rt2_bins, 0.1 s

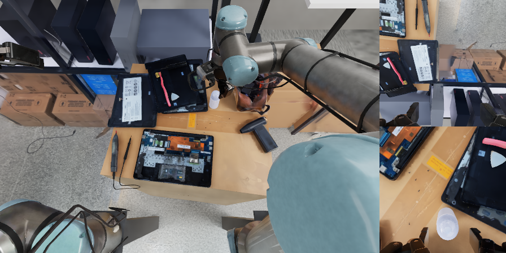R 513 -105 115, -1 0 -100, 87 50 -1, 62. L 375 372 420, 48 2 -88, -1 100 2, 88. Camera 76 0 759, 40 0 -92, 0 -100 0

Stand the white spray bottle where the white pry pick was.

0 128 128 123 128 128 128 75 128 128 128 128 128 128 0
